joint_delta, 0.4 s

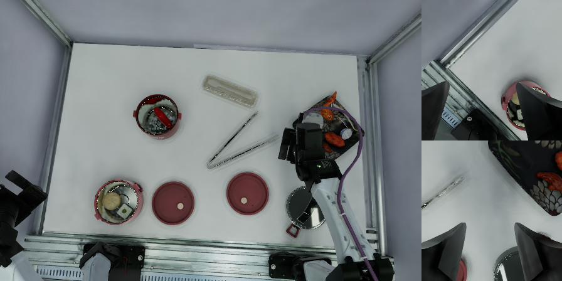R joints 9 94 66 -33 10 12, 374 -264 109, 51 -10 -85, -10 -99 6, 66. L joints 46 61 72 -62 0 0, 170 488 256, 44 46 -77, 72 -69 0, 89. Camera 197 -1 1009, 21 1 -98, 6 -100 0

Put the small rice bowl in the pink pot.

R400569581486530478501 L500500500500500500501
